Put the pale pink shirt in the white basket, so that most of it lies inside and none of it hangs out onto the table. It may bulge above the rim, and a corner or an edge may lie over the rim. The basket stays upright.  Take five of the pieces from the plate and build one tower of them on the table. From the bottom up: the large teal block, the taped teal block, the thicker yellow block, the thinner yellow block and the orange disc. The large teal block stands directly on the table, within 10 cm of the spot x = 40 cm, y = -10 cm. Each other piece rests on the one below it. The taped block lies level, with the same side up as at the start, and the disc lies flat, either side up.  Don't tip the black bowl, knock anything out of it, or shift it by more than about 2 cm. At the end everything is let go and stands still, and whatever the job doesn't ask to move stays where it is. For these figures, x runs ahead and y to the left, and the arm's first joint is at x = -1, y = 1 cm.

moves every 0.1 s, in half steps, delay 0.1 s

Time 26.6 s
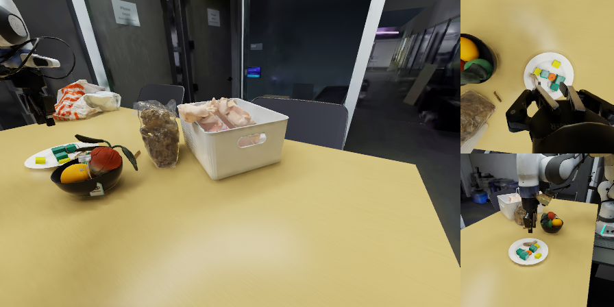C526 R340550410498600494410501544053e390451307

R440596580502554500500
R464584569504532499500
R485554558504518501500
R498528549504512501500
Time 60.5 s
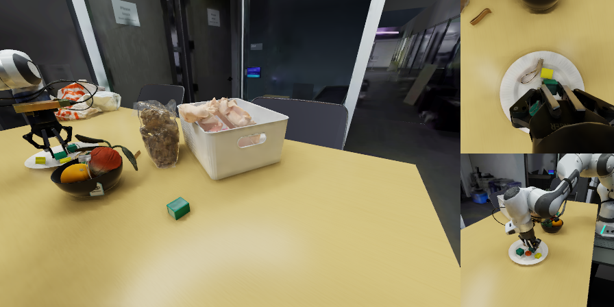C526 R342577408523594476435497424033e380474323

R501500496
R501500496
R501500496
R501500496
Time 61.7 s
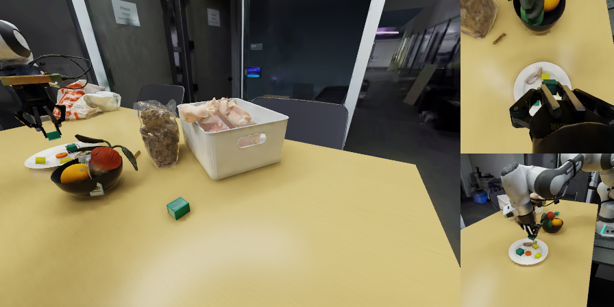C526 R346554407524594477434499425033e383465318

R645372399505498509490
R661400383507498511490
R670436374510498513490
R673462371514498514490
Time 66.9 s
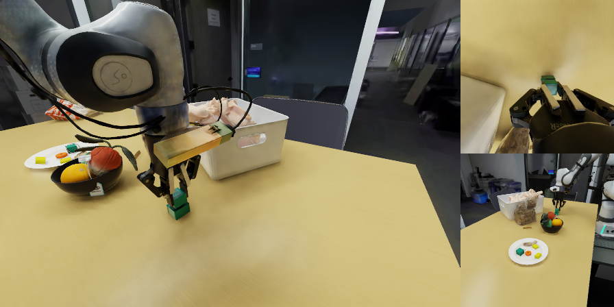C526 R469571337498600502431501428033e417432261

R502504502500500500520
R502502504500500500520
R503500506502500500514
R503498506502500500506
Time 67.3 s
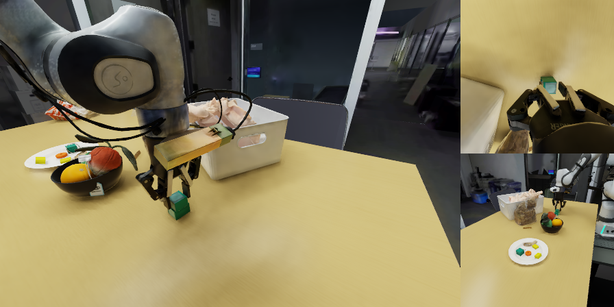C526 R469572336498600502431500428050e417432262

R503498506
R503498506
R505498505
R504498503
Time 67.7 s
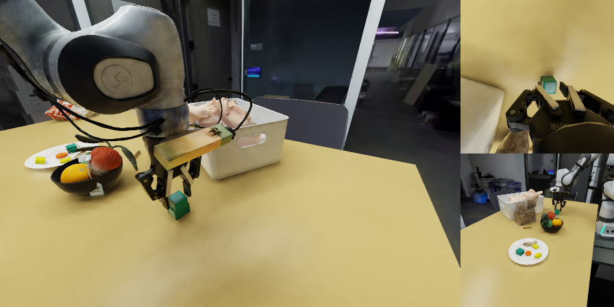C526 R469572337498600502431500428053e417432262

R502500504
hold
hold
R500474500
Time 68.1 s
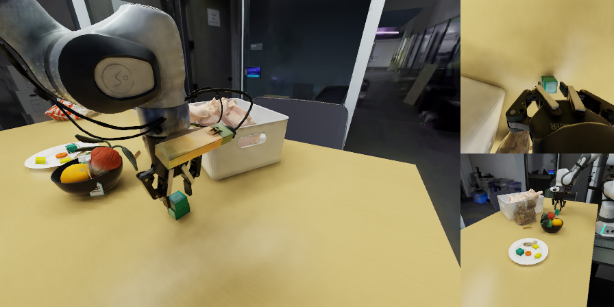C526 R469572337498600502431500428053e417432261

R500446500
R488406503
R474372501
R439348514494502501500
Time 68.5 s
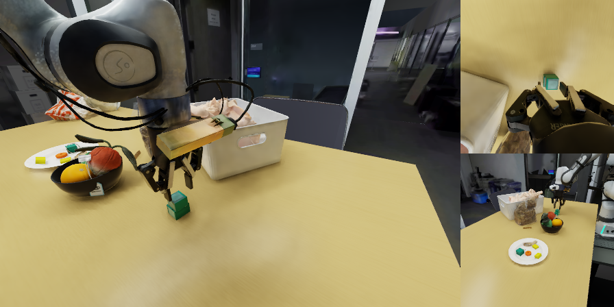C526 R469564340498600504432501427053e416432256

R410336521492504501500
R381346533492504501493
R368360539490506499493
R353392547488506500493
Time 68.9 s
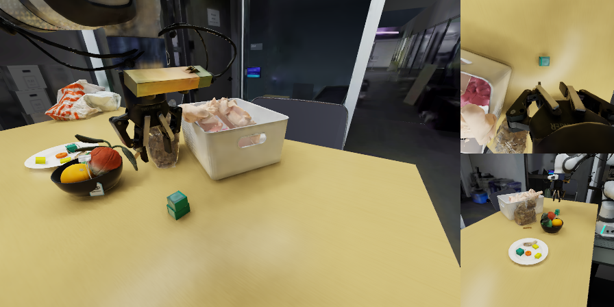C526 R457544346495600503432499427049e412432246

R341418552488508502500
R334446559486510504500
R332466561484510504500
R333482565484510504500
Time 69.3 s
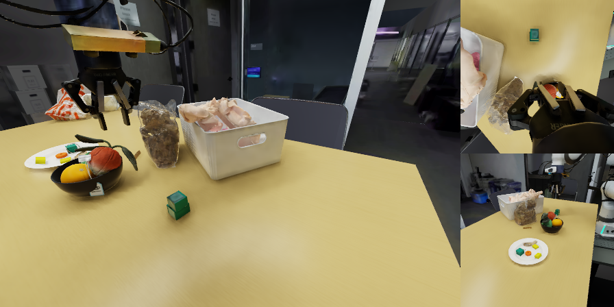C526 R428531358493600501432496427045e409432245

R336492571482510504500
R334500573482510502500
R336502575482510502500
R334502577482510502500
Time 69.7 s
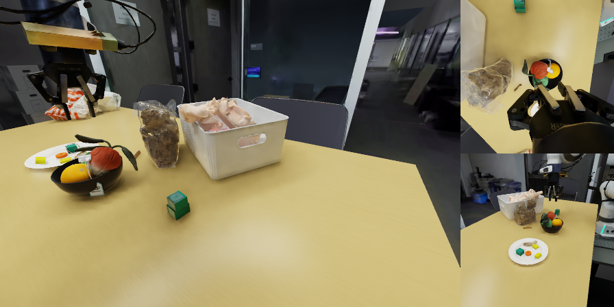C526 R405530368489599498431491428045e408431254

R335502579482510502500
R335508579482510502500
R335516581482510502500
R337532581482510502500
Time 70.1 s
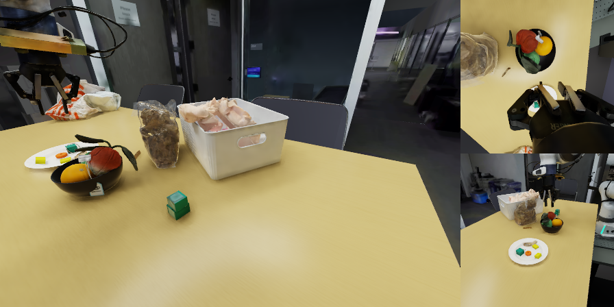C526 R375531382486599494430486430045e404433271

R337546581482510502500
R345572578482510502500
R350590575484508502500
R364612574486508502500
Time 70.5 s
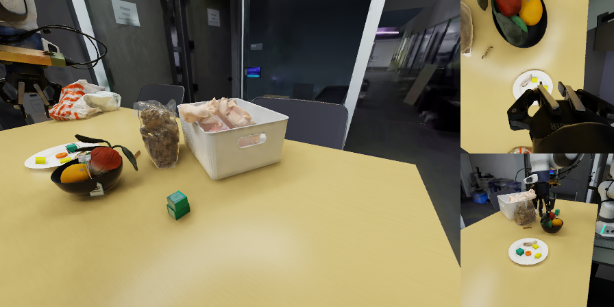C526 R351539392484598489429480432045e398440290

R372628575488510503500
R391628566490510503500
R409622558492510501500
R437602542494508501500
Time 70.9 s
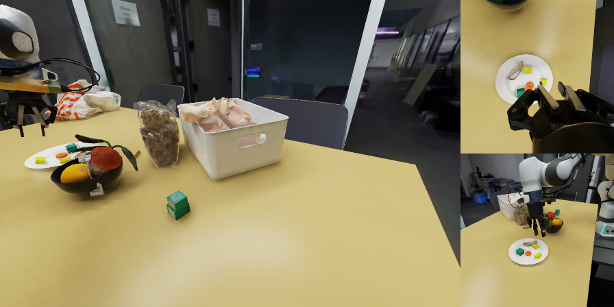C526 R335556400482597485429477434045e391449305

R460584531496508501500
R480550519496508499500
R491522511498508498500
R497502506498506498500
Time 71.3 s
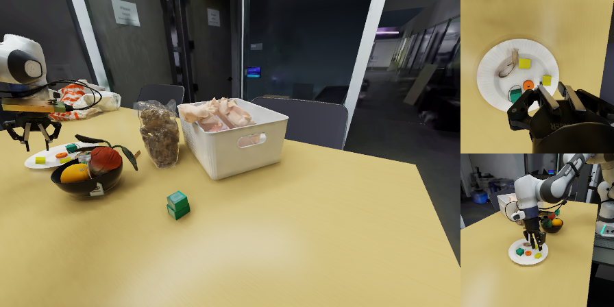C526 R328570404481597483429475435045e387458314

R498492502500506498500
R500492500498506498500
R499496496498506498500e513500504
R501498496
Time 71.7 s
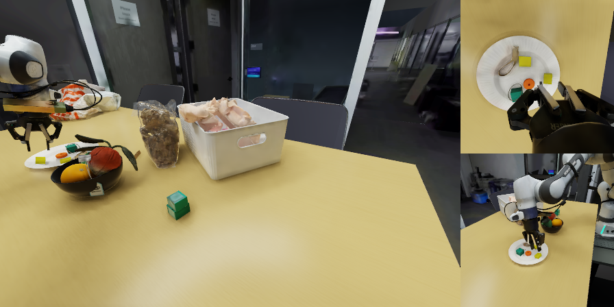C526 R328569405480597484428475435045e387459314

R505500495
R510502499
R510504497
R505504495
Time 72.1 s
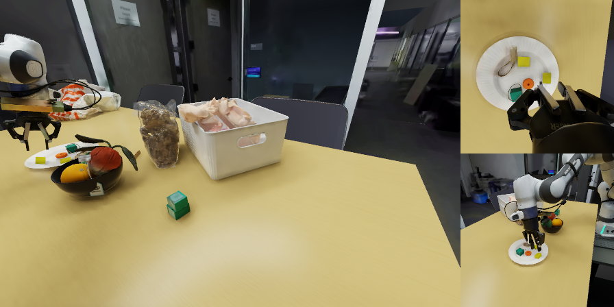C526 R328569405480597484427475437045e388459315

R503502496
R501500496
R501498496
R501498496
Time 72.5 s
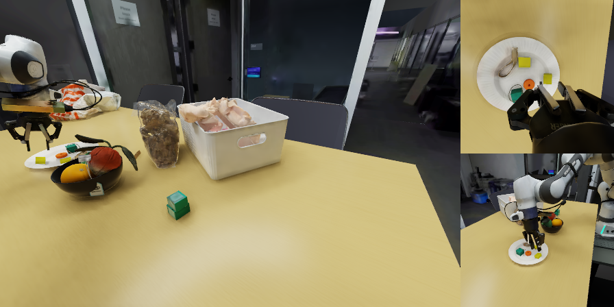C526 R328569404481597483427475437045e389459315

R501498496
R501498496
R501498496
R502498498
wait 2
R499514494
R499532490502502498500
R497542490
R491546495
R486542502
R485540506
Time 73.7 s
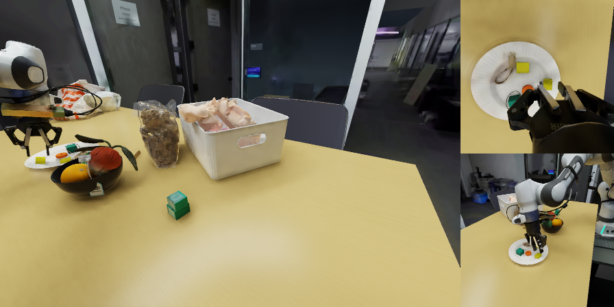C526 R329574401482597482426474437045e388460315

R485532508
R487528510
R489520511
R490514513
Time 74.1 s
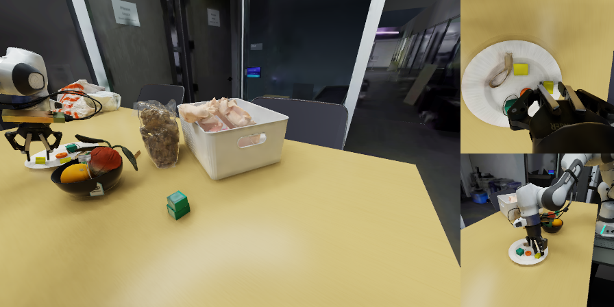C526 R328578401482597481426474437045e388461316

R490510513
R490510513
R490510513
R490510513
R493508511
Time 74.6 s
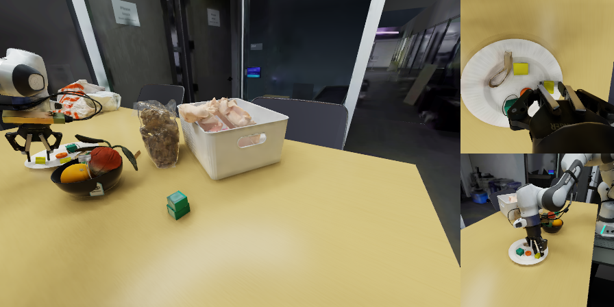C526 R327578402482597483426475437045e388461316

R497506506
R501504504
R502502504
R504500501
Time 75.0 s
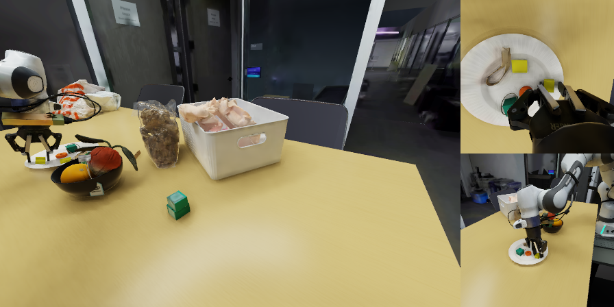C526 R326579402481597484426476437045e387461316

R504500501
hold
hold
hold
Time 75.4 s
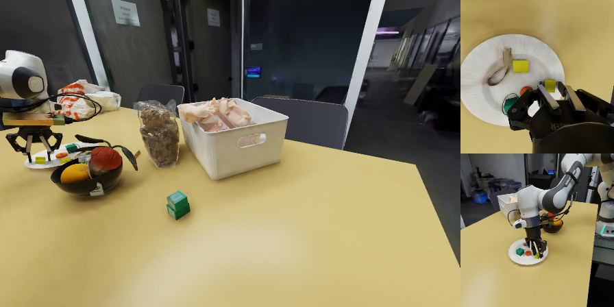C526 R327579402482597484426476437045e387461316

R500498500498500500460
R500498500498500500460
R500498500498500500460
R500498500498500500467
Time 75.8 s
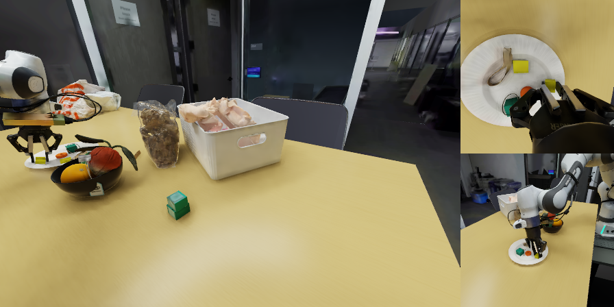C526 R327579402482597484426476437027e387461316

R498498500498500500472
R498498500498500500473
R498498500498500500473
R500498500
R500498498
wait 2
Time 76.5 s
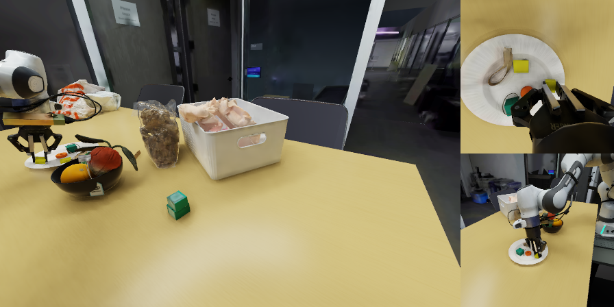C526 R327579402482597484426476437027e387461316

R498474498
R498450500
R506412497
R515382490
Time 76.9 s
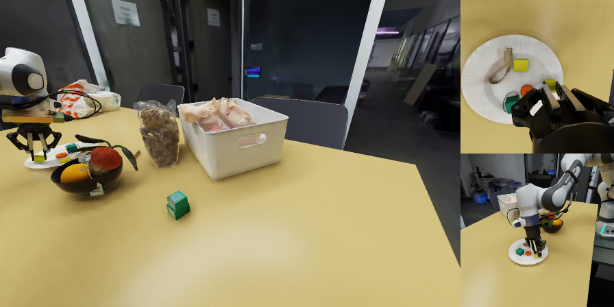C526 R327575403482597483426475437027e388460315

R549360472504500499490
R579352456504498498490
R611356440504498498490
R630362425504496498490
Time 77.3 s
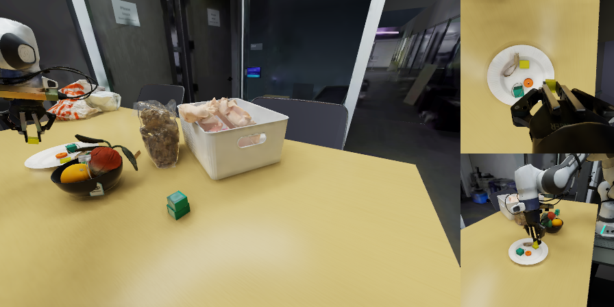C526 R333554402483597485425477437027e391451307

R644380411506494497490
R651396402506494499490
R658420395506494499490
R662438391508492499490
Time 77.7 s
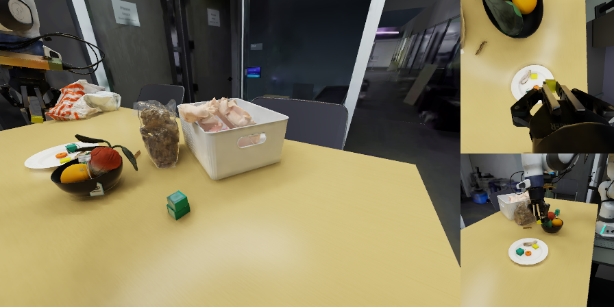C526 R355536394487598487425481436027e398440291

R665462388508492499490
R665476388510490499490
R665490388510490499490
R667500388510490497490
